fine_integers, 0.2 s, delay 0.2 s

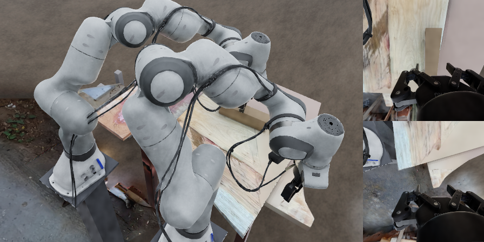R 252 -483 168, 0 0 -100, 96 -28 0, 88. L 560 -150 111, 0 0 -100, 100 7 0, 88. Camera -403 -485 1149, 54 37 -76, 57 -82 0
25231,-48269,16807,25153,18821,34,8758,56013,-15040,11136,-21420,-22948,-67,8752

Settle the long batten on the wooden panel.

25237,-48269,16797,25152,18851,36,8751,56121,-15083,7914,-21430,-22975,-52,8760
